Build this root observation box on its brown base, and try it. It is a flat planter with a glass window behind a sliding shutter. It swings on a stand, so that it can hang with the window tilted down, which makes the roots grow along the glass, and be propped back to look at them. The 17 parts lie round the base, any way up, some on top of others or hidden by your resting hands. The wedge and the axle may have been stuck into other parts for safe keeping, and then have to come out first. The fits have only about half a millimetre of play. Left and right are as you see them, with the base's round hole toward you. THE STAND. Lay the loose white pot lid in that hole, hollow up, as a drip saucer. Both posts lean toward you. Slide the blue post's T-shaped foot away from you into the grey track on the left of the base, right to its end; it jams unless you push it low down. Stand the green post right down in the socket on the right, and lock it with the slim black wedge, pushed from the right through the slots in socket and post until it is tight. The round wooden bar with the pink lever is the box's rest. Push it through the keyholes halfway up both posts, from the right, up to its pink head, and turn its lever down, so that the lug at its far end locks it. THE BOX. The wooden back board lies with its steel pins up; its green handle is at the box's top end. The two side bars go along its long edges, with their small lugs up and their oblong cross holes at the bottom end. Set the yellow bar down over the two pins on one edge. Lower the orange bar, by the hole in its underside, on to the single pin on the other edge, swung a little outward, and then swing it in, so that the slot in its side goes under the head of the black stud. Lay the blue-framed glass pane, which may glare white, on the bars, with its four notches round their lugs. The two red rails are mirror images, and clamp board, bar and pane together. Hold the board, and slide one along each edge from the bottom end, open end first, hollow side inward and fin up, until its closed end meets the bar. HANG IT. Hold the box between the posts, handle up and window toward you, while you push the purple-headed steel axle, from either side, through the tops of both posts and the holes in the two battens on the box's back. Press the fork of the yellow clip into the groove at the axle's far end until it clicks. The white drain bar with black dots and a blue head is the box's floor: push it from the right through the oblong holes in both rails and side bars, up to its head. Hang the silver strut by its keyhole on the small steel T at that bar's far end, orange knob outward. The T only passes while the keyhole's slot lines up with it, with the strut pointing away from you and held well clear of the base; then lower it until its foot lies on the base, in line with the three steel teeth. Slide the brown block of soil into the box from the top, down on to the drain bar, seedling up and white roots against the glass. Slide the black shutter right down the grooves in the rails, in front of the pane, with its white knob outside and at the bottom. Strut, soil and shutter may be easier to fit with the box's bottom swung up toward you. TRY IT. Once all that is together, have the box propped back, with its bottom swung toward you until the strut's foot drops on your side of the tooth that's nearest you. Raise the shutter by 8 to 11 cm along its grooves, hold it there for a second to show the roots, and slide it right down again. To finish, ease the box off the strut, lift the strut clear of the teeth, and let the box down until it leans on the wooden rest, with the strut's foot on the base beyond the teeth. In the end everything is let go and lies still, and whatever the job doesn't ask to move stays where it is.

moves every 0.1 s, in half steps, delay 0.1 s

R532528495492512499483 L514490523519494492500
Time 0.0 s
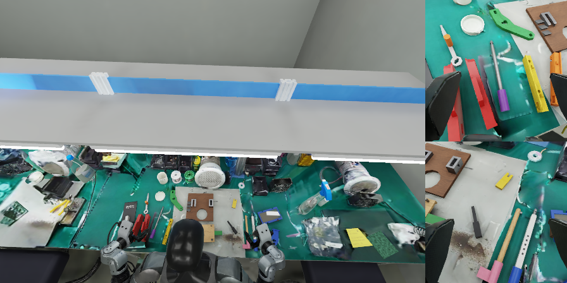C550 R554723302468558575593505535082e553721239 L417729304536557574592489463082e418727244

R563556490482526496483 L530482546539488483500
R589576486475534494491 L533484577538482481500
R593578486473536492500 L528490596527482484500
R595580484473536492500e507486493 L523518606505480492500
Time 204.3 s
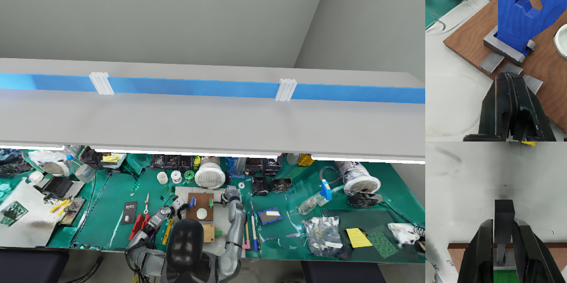C550 R522763346483598500497500400014e531694306 L468764342568556547557500418000e418726280

R490480519508498501490 L500506496
R492482519508498501490 L500506496
R495482516506498501490 L500506496
R497482516506498501490 L500506496
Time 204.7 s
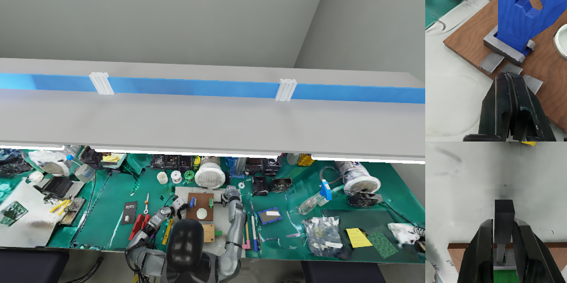C550 R522763346483598500497500400014e531694306 L468764342568556547557500418000e418726280

R502482518508498501490 L500506496
R502482518508500501490 L500506496
R505482516506500499490 L500506496
R507484515506500499490 L500506496
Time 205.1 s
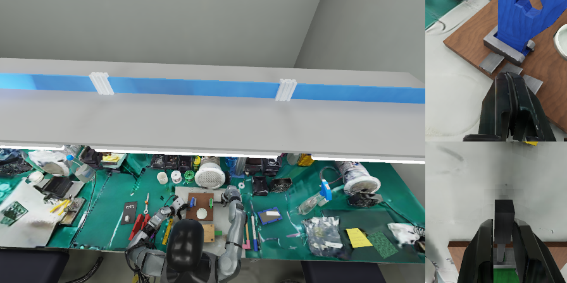C550 R522763346482598500498500400014e531694306 L468764342568556547557500418000e418726280

R511484515506500499490 L500506496
R512484517508502499490 L500506496
R510482517508502497490 L500506496
R505484516506502497490 L500506496
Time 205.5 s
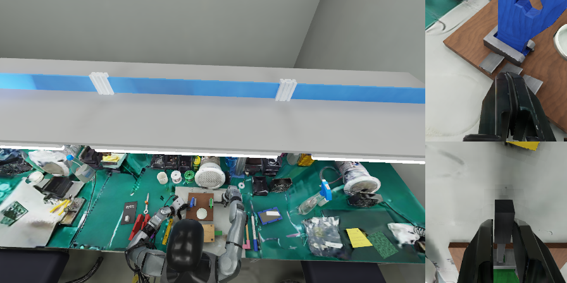C550 R523763346481598500498500400014e531695306 L468764342568556547557500418000e418726280

R506482518506500497490 L500506496
R506480520508500497490 L500506496
R504482518506500499490 L500506496
R501484514 L500506496
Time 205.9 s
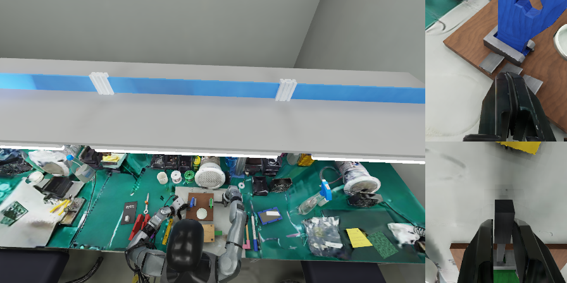C550 R523762346481598501498500400014e532695306 L468764342568556547557500418000e418726280

R502484518508502497490 L500506496
R499484516508500499490 L500506496
R502482518506500499490 L499506494
R504480520508500497490 L500506496
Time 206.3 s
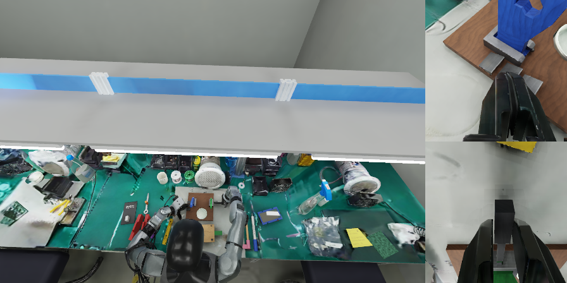C550 R523763346481598500498500400014e532695306 L468764342568556547557500418000e418726280

R504482520508502497490 L500506496
R501484516506502497490 L500506496
R504482520508502497490 L500506496
R504480520508500497490 L500506496
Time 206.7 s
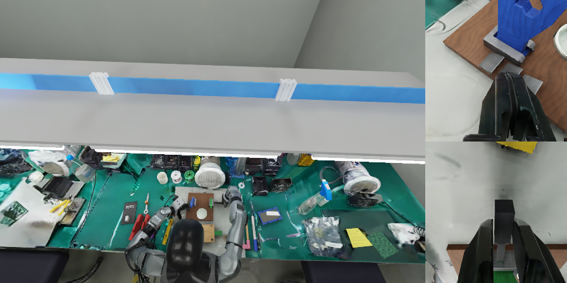C550 R523763346481598500498500400014e532695306 L468764342568556547557500418000e418726280

R502482518506500499490 L500506496
R504480518506500499490 L500506496
R504480520508500499490 L500506496
R499482516506500499490 L500506496
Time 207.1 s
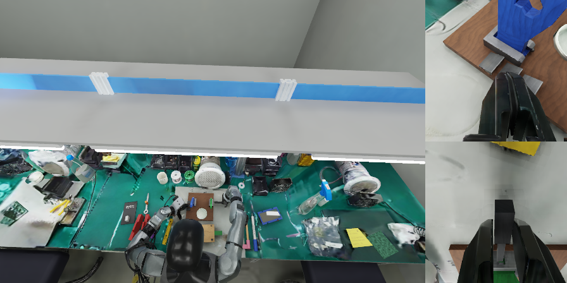C550 R523763346481598500498500400014e532695306 L468764342568556547557500418000e418726280

R501484516506502499490 L500506496
R502482518508502497490 L500506496
R502482518508502497490 L500506496
R502482518506500499490 L500506496
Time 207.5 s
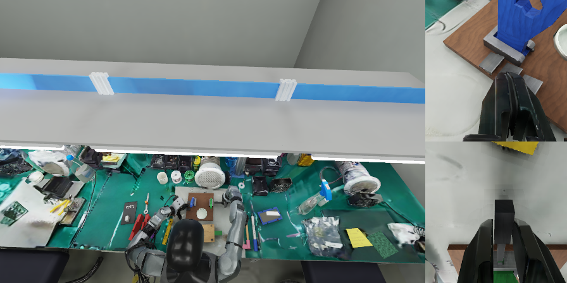C550 R523763346481598500498500400014e532695306 L468764342568556547557500418000e418726280

R506482520508500497490 L500506496
R504480520508500499490 L500506496
R499482516506500499490 L500506496
R502480520508502499490 L500506496
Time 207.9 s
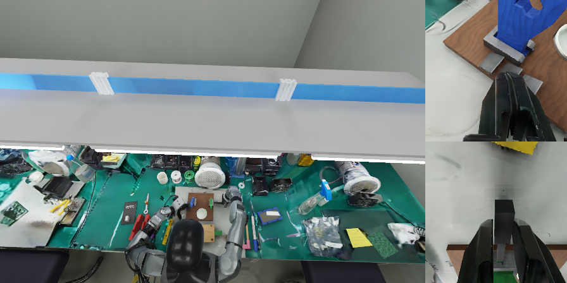C550 R523763346481598500498499400014e532695306 L468764342568556547557500418000e418726280

R504480520508502497490 L500506496
R502482518506502497490 L500506496
R502480520508500497490 L500506496
R502480522508500499490 L500506496
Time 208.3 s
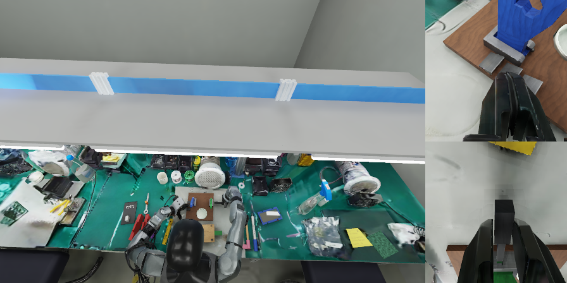C550 R523763346481598500498499400014e532695306 L468764342568556547557500418000e418726280

R502482518508500499490 L500506496
R502482520508500499490 L500506496
R499484516506500499490 L500506496
R502480520508500497490 L500506496
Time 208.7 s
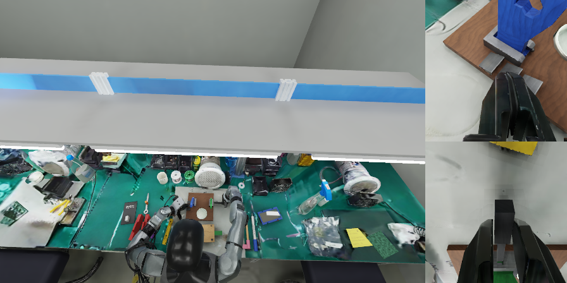C550 R523763346481598500498500400014e532695306 L468764342568556547557500418000e418726280

R502482518506502499490 L500506496
R501484516506500499490 L500506496
R502482518508502497490 L500506496
R499482516506500499490 L500506496
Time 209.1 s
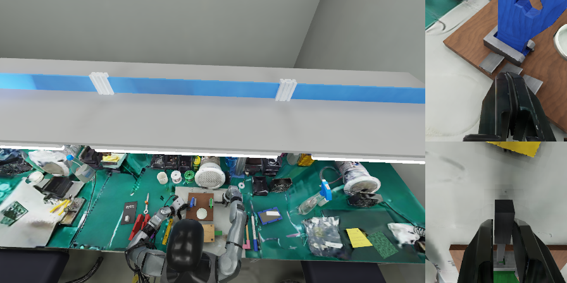C550 R524763346481598501498500400014e532695306 L468764342568556547557500418000e418726280

R499484516506500499490 L500506496
R504482520508502497490 L500506496
R499484516506500499490 L500506496
R499484516 L500506496
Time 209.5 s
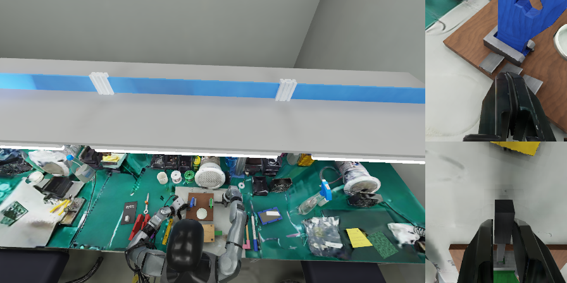C550 R523763346481598500498500400014e532695306 L468764342568556547557500418000e418726280

R502482520508500499490 L500506496
R500482518508500499490 L500506496
R499484516506500499490 L500506496
R502480518506502497490 L500506496
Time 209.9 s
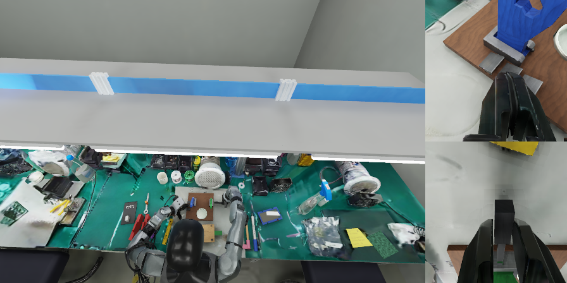C550 R523763346481598500498500400014e532695306 L468764342568556547557500418000e418726280

R502480520508502497490 L500506496
R499482516506502499490 L500506496
R500482518508500499490 L500506496
R502480520508500499490 L500506496
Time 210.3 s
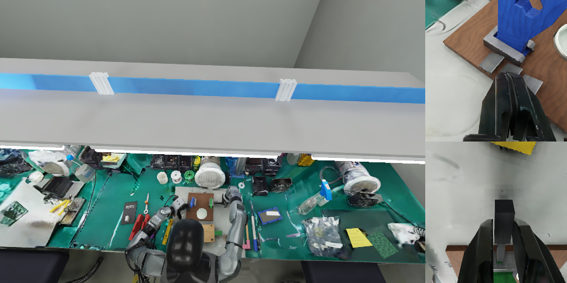C550 R523763345481598499498499400014e532695306 L468764342568556547557500418000e418726280

R502480520508500499490 L500506496
R504480520508500499490 L500506496
R504482518508502497490 L500506496
R503484516506502497490 L500506496
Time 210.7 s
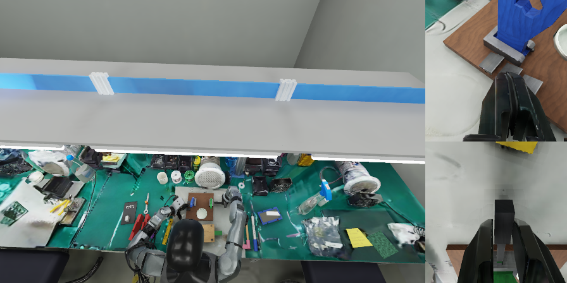C550 R523763346481598500498500400014e532695306 L468764342568556547557500418000e418726280

R503486514506500495490 L500506496
R504482518506500497490 L500506496
R503484516506500497490 L500506496
R502482518508500497490 L500506496
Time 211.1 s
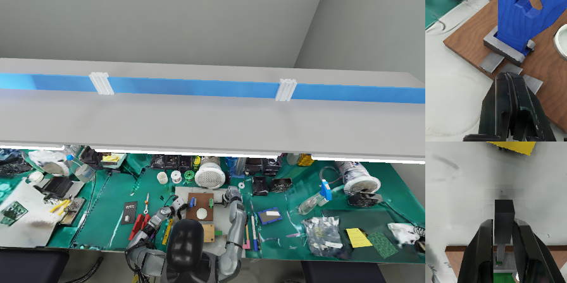C550 R523763345482598500498499400014e532695306 L468764342568556547557500418000e418726280

R501484516506500497490 L500506496
R504482518506500497490 L500506496
R506480522508502497490 L500506496
R502484518508502499490 L500506496
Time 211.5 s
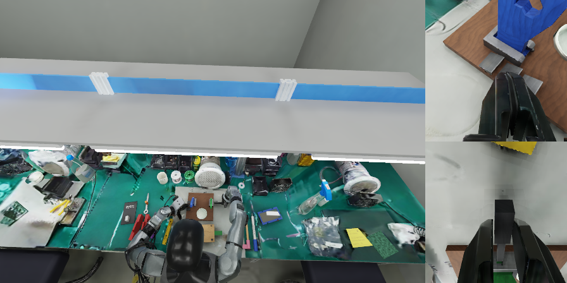C550 R523763346482598500498500400014e532695306 L468764342568556547557500418000e418726280

R501486516506500499490 L500506496
R503484516506500497490 L500506496
R504482518508502497490 L500506496
R501484516506500499490 L500506496
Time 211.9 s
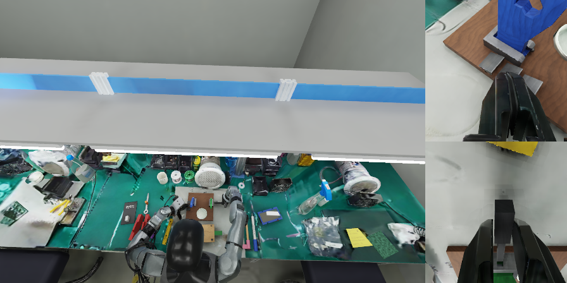C550 R523763345482598500498499400014e532695306 L468764342568556547557500418000e418726280

R504482518506500497490 L500506496
R504480522508500497490 L500506496
R499482516506500499490 L500506496
R499484516506500499490 L500506496
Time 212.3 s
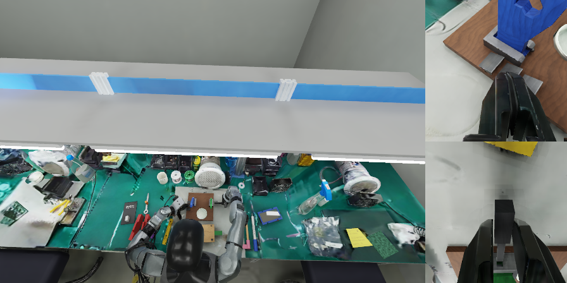C550 R523763345482598500498499400014e532695306 L468764342568556547557500418000e418726280

R500482518506500499490 L500506496
R502482518508500499490 L499506494
R500484518508502499490 L500506496
R499484514506500499490 L500506496
R502482520508500497490 L500506496
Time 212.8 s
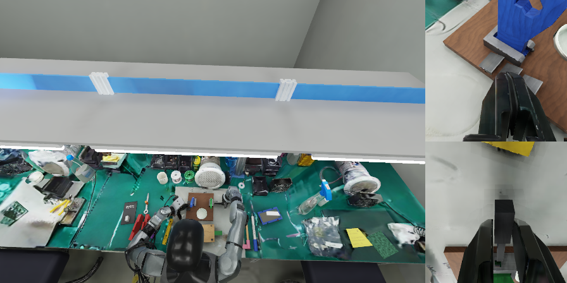C550 R523763345482598499498499400014e532695306 L468764342568556547557500418000e418726280

R500480520508500497490 L500506496
R498480520508500497490 L500506496
R498480518506500499490 L500506496
R496482518506500499490 L500506496
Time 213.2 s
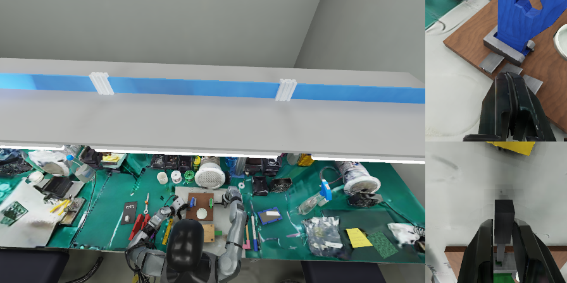C550 R523763345482598500498499400014e532694306 L468764342568556547557500418000e418726280

R494482521508500499490 L500506496
R494484519506500499490 L500506496
R493482517506502499490 L500506496
R494482519508502499490 L500506496
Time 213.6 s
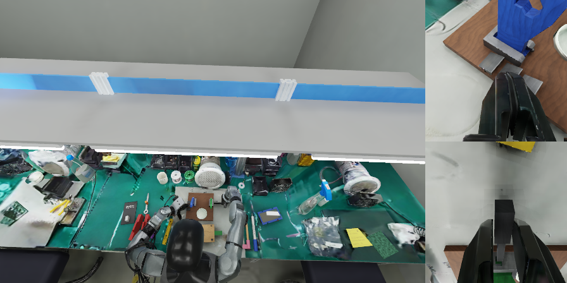C550 R523763345482598499498499400014e531695306 L468764342568556547557500418000e418726280

R493482517506502499490 L500506496
R496480520508500499490 L500506496
R494478523508500499490 L500506496
R492480523508500499490 L500506496
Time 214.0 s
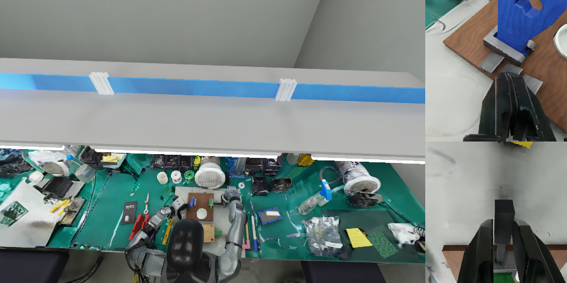C550 R522764345482598499498499400014e531694306 L468764342568556547557500418000e418726280

R490480523508500499490 L500506496
R488480523508500501490 L500506496
R488480521508500501490 L500506496
R488480521508500501490 L500506496
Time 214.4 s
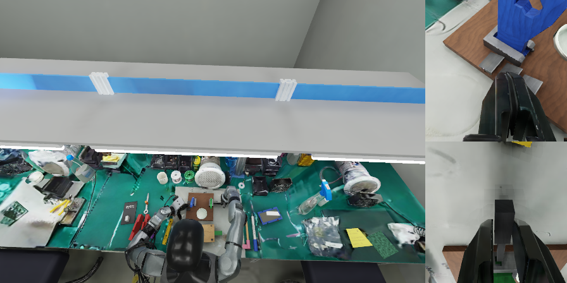C550 R522764345483599499498498400014e530695306 L468764342568556547557500418000e418726280

R488480521508500501490 L500506496
R488480521508500503490 L500506496
R488480521508500503490 L500506496
R488480521508498503490 L500506496
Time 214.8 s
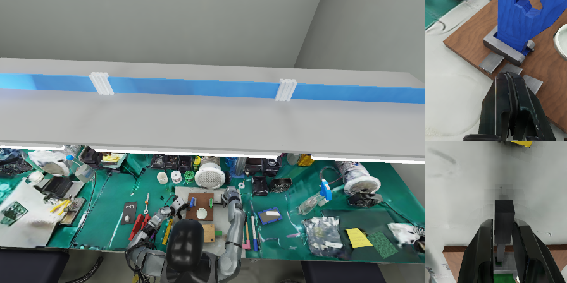C550 R522764345484599499497498400014e530695306 L468764342568556547557500418000e418726280

R488480521508498503490 L500506496
R488480521508498503490 L500506496
R490480519508500503490 L500506496
R496482518508502501490 L500506496
R497484516506502501490 L500506496
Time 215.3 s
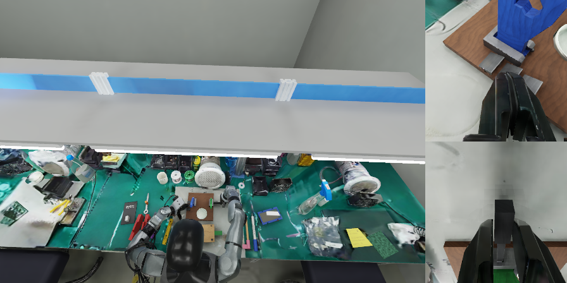C550 R521763346482598499499499400014e530694306 L468764342568556547557500418000e418726280

R499484516 L500506496
R499484516506502499490 L500506496
R499486516506502499490 L500506496
R499486516506502499490 L500506496
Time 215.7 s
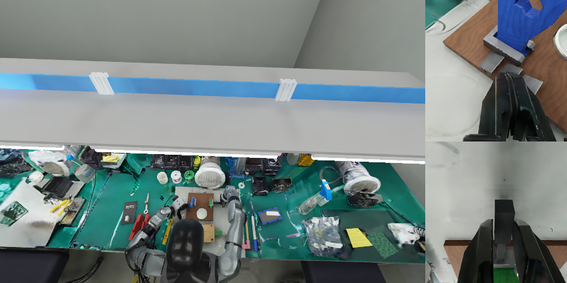C550 R520763346482598499499499400014e530694306 L468764342568556547557500418000e418726280

R499486516506502499490 L500506496
R499486516506502499490 L499506494
R499486516506502499490 L500506496
R499486516506502499490 L500506496
R499486516506502501490 L500506496
R495486516508502501490 L500506496
R493486517508500501490 L500506496
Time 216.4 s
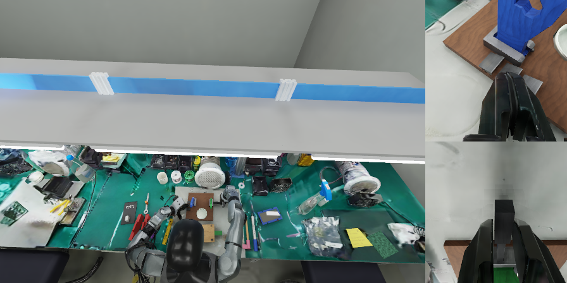C550 R520763346483598499499499400014e530694306 L468764342568556547557500418000e418726280

R489486515506500501490 L500506496
R491484515506502501490 L500506496
R489484515506502501490 L500506496
R487486515506502501490 L500506496
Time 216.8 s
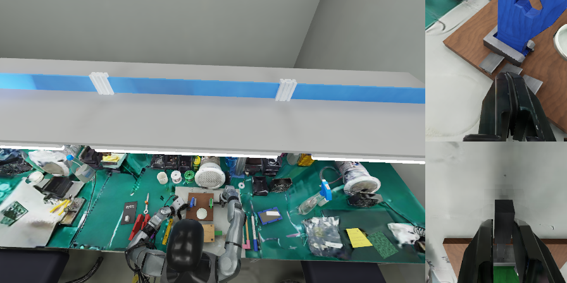C550 R519763346482598499499499400014e529694306 L468764342568556547557500418000e418726280

R489486515 L500506496
R487486515506500501490 L500506496
R489484515 L500506496
R487484515506500501490 L500506496
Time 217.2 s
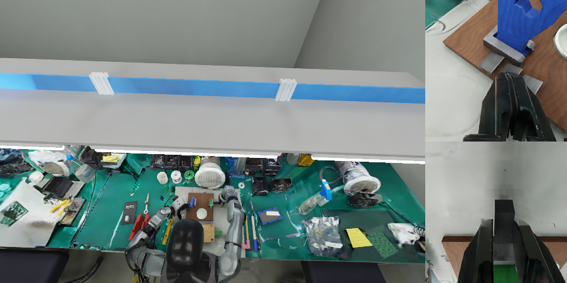C550 R518763346482598500499499400014e529694306 L468764342568556547557500418000e418726280

R487484515 L500506496
R489486515 L500506496
R491484515 L500506496
R493484515 L500506496
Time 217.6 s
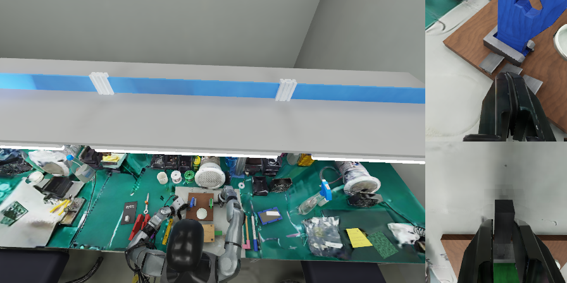C550 R517763346482598500499499400014e529694306 L468764342568556547557500418000e418726280

R493484515 L500506496
R493484517 L500506496
R493484517 L500506496
R493484517506502501490 L500506496
R493484515506502501490 L500506496
R495484516506502501490 L500506496
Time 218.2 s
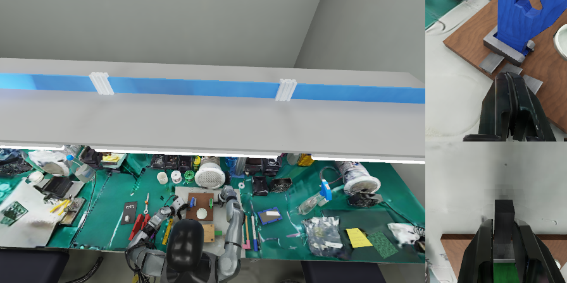C550 R517763346482598499499499400014e528694306 L468764342568556547557500418000e418726280

R495484516506500501490 L500506496
R495484516506500501490 L500506496
R495484516506502501490 L500506496
R495484516506502501490 L500506496
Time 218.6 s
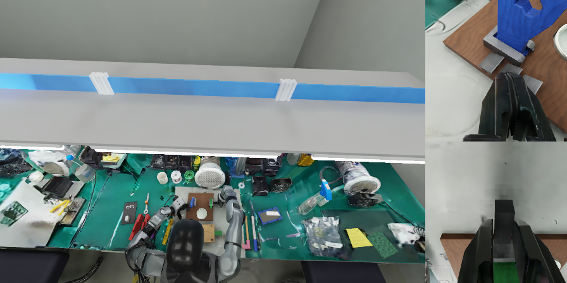C550 R517763346482598499499499400014e528694306 L468764342568556547557500418000e418726280

R491484515506500503490 L500506496
R485484515506500503490 L500506496
R481484516506500505490 L500506496
R481482516506498505490 L500506496
R479482516506498505490 L500506496
R477482516506498505490 L500506496
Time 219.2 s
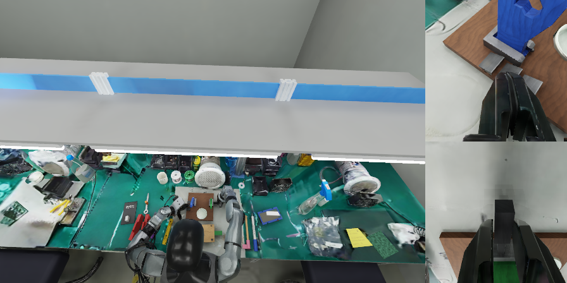C550 R516763346482598499499499400014e528694306 L468764342568556547557500418000e418726280

R479482516506498505490 L500506496
R479482516506500505490 L500506496
R479482516506500505490 L500506496
R479482516506500505490 L500506496
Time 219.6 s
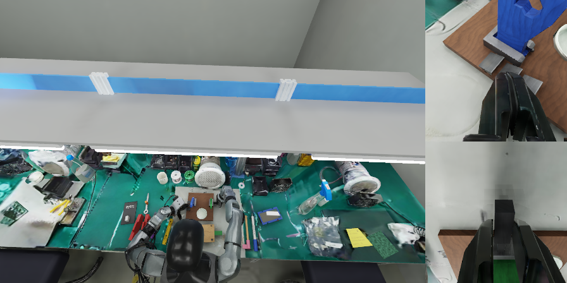C550 R515763346481598499499499400014e527694307 L468764342568556547557500418000e418726280

R479480516506498505490 L500506496
R477482516506498505490 L500506496
R479482516506498505490 L500506496
R477480516506500505490 L500506496
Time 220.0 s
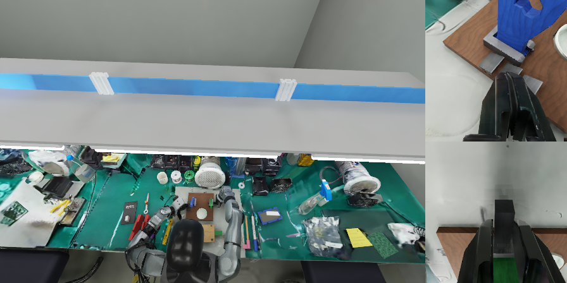C550 R514764346481598500499499400014e527694307 L468764342568556547557500418000e418726280

R477480516506500505490 L500506496
R477482514506500505490 L500506496
R477480516506498503490 L500506496
R475480514506498499490 L500506496
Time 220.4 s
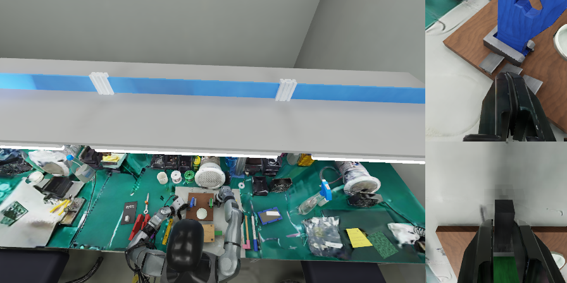C550 R513764346481598500498499400014e527694307 L468764342568556547557500418000e418726280

R477480516506498501490 L500506496
R477482516506496505490 L500506496
R477480516507496507490 L500506496
R477480516507496507490 L500506496
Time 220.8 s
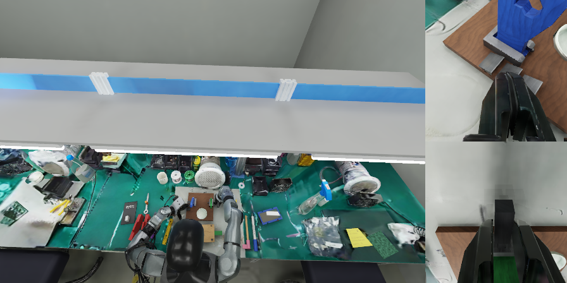C550 R513764346483599499498499400014e526694307 L468764342568556547557500418000e418726280

R477480516507496507490 L500506496
R477480516507496507490 L500506496
R477480516507496507490 L500506496
R477480516507496507490 L500506496
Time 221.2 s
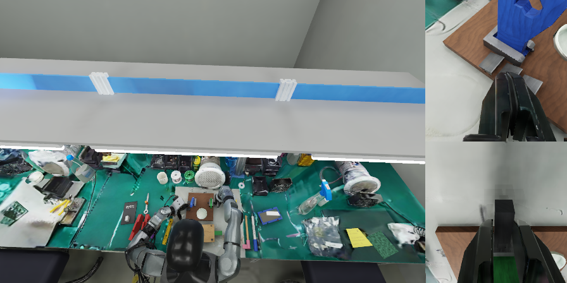C550 R513764346483598499498499400014e526694307 L468764342568556547557500418000e418726280

R477480516509496507490 L500506496
R477480516509496507490 L500506496
R477480514506496505490 L500506496
R477480516506496505490 L500506496
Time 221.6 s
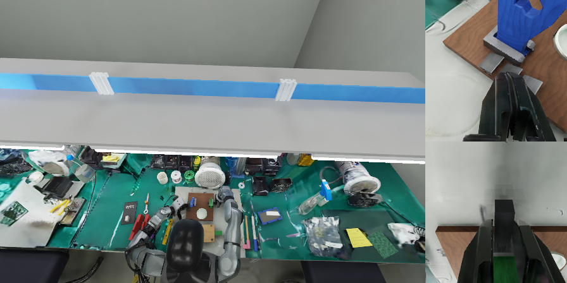C550 R513764346482598499498499400014e526694307 L468764342568556547557500418000e418726280

R477480516506496505490 L500506496
R477480516506496505490 L500506496
R477480516507496507490 L500506496
R481482516506496505490 L500506496
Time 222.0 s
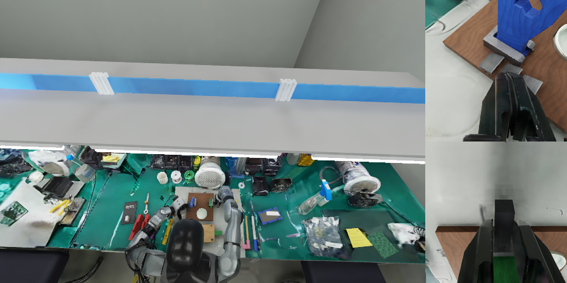C550 R513764346483598499498499400014e526694307 L468764342568556547557500418000e418726280

R485482515506498505490 L500506496
R489482517508498503490 L500506496
R491482517506498503490 L500506496
R493482517506498501490 L500506496
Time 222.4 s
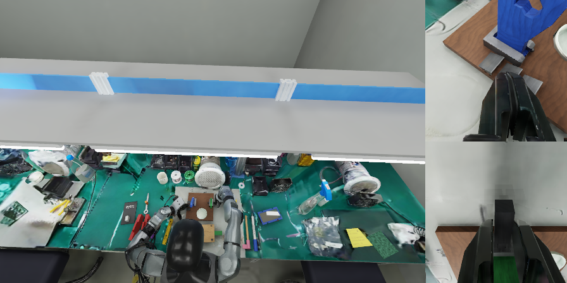C550 R513764346482598499498499400014e526694307 L468764342568556547557500418000e418726280

R497482516506500501490 L500506496
R499482516508500501490 L500506496
R501484516508500499490 L500506496
R506484518506500499490 L500506496
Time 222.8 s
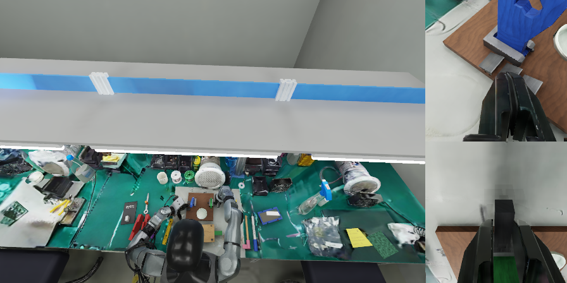C550 R513764346482598499498499400014e526694307 L468764342568556547557500418000e418726280

R510484517 L500506496
R510484519506502497490 L500506496
R508484517506502497490 L500506496
R510484517508504497490 L500506496
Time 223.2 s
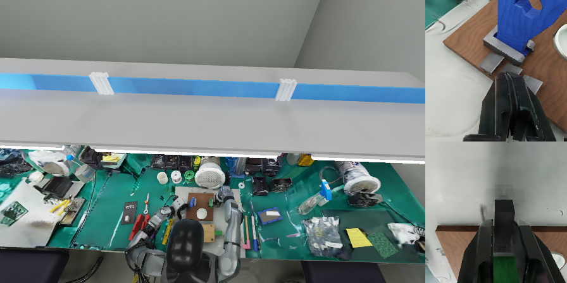C550 R513764346482598499499499400014e526694307 L468764342568556547557500418000e418726280

R506484518508502497490 L500506496
R501484516506502497490 L500506496
R499482516506502497490 L500506496
R499482516506502497490 L500506496
